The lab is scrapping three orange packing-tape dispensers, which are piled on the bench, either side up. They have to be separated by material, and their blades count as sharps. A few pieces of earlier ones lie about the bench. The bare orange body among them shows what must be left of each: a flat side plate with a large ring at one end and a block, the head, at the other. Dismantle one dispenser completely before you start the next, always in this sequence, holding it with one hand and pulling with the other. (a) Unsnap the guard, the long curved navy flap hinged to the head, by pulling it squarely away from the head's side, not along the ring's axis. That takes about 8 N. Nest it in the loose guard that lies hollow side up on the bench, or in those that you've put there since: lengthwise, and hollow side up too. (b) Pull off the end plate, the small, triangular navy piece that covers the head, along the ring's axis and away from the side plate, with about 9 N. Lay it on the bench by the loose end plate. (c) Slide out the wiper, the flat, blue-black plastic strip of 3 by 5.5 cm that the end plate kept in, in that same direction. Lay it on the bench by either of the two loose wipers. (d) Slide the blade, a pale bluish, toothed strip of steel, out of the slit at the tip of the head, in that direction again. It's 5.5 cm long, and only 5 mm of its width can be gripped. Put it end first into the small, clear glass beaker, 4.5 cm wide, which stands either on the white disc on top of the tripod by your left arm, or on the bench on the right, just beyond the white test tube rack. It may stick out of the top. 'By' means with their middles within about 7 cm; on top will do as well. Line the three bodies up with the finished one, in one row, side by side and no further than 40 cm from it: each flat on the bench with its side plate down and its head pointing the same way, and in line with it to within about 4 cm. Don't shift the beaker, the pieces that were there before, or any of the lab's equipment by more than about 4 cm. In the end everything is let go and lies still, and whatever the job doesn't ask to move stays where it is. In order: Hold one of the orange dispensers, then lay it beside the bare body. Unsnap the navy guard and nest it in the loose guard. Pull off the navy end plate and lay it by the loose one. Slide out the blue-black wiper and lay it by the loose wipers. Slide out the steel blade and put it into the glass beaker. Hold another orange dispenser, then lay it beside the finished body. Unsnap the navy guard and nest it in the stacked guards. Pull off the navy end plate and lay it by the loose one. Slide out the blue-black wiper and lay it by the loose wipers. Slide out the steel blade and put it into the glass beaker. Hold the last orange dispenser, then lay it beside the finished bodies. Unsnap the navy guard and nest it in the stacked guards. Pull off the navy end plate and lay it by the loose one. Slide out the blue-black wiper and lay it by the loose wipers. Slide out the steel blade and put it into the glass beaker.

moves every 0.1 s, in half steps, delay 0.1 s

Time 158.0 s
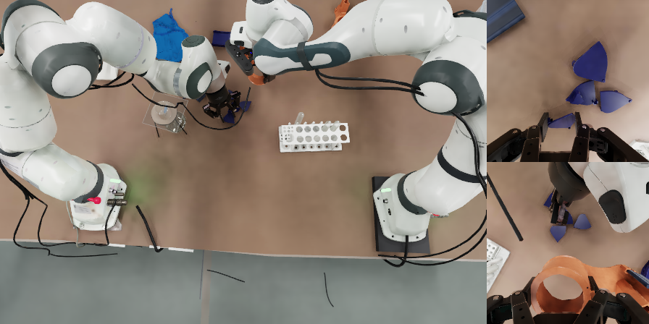C576 R513754393500600497442502581077e601635333 L486785365525593472590488541042e408636340

L502508499500500500514
L502508499500500500511
L502508499500500500511
L501504502502500499505
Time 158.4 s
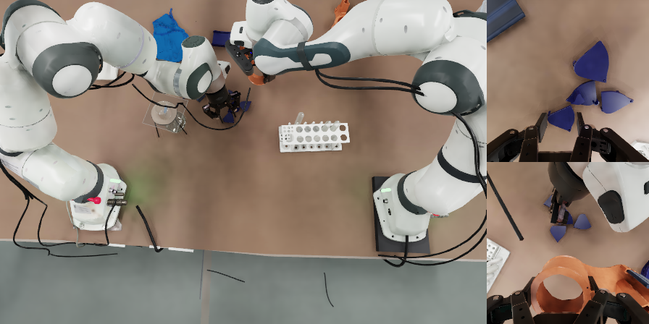C576 R513754393500600497442502581077e601635333 L486787365525593473590488541053e408637340

L502498504
hold
hold
hold
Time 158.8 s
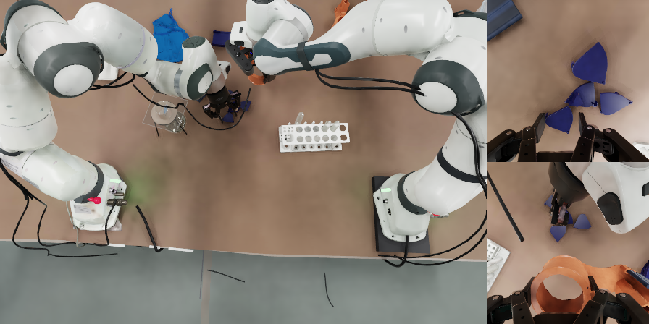C576 R513754393500600497442502581077e601635333 L486786365525593473590488541053e407635339

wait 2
L496464500
L492430502
L458408510495502503500
L428418517490506503500
L415426531490508503462
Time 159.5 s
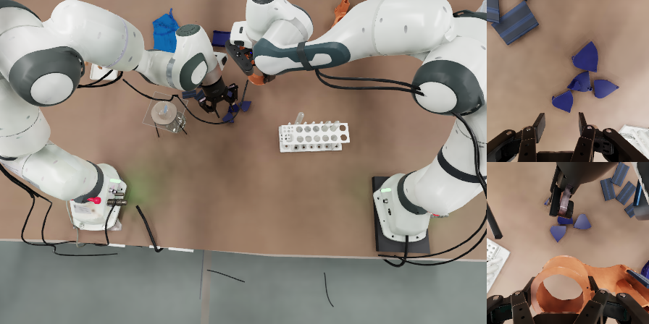C576 R513754393500600497442502581077e601635333 L476769368523592469591490540051e399627330

L426420534492506502462
L451406536492506502466
L465400542490508503475
L479398548490508503484
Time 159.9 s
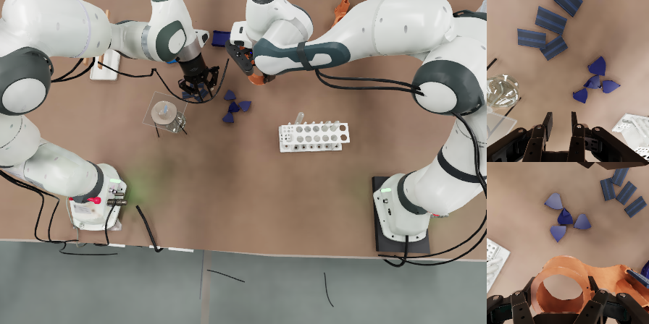C576 R513754393500600497442502581077e601635333 L466749376521590462593494536018e391623325

L484396548490508503494
L485396546490506503500
L484396548488506504500
L501412564490506503500
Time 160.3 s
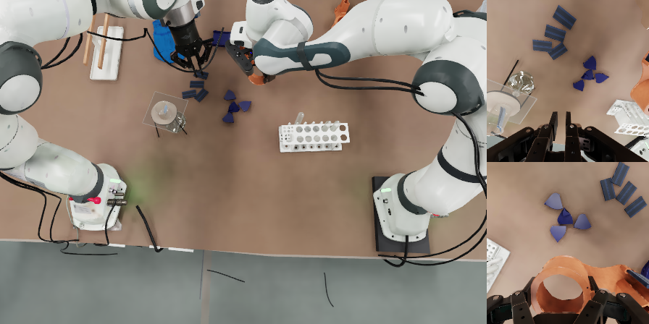C576 R513754393500600497442502581077e601635333 L463730385518588456595497533016e389623327

L519426580490508503500
L540464576490506503500
L545490565490504503500
L547504555494504501500
